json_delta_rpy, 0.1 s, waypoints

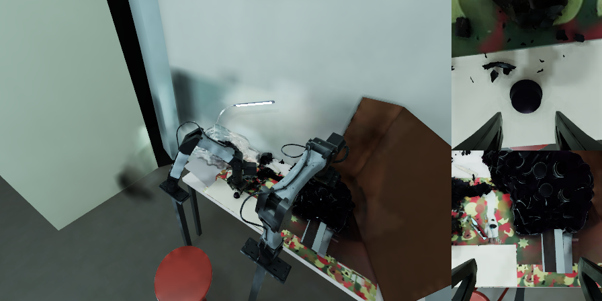R 279 -351 326, 49 1 -87, 1 -100 -1, 98. L 209 -9 53, 4 -1 -100, -9 -100 1, 50. Camera -382 -388 881, 63 49 -61, 62 -79 0

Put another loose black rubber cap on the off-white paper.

{"right": {"position": {"x": 0.0, "y": 0.0, "z": 0.1}}, "left": {"position": {"x": 24.1, "y": 43.0, "z": 73.3}, "rotation": {"roll": -0.2, "pitch": 0.0, "yaw": 0.3}, "grip": 0.52}}
